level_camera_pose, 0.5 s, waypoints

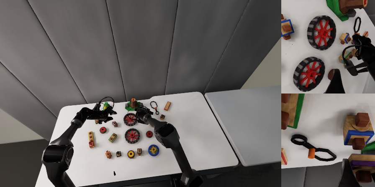R 13 936 611, 15 80 58, -96 -1 26, 31. L -210 799 491, 57 72 39, 59 -69 42, 45. Camera 1007, -2 76 65, 100 3 0
R503734403515580558404499526031 L447700373557572539559431542045

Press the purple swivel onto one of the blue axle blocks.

R503734403515580558404499526000 L462720385577558526539425553046
